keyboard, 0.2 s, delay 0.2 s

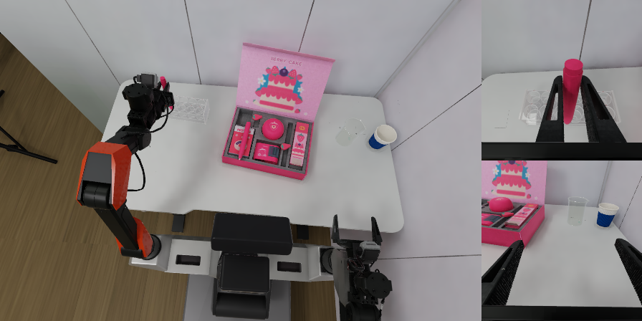R 355 758 126, 7 -4 100, 99 -8 -7, 100. L -246 686 559, 11 23 97, 99 1 -12, 18. Camera 907, 2 92 39, 100 -2 0

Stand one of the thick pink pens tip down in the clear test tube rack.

L> a2 w5 i1 x13
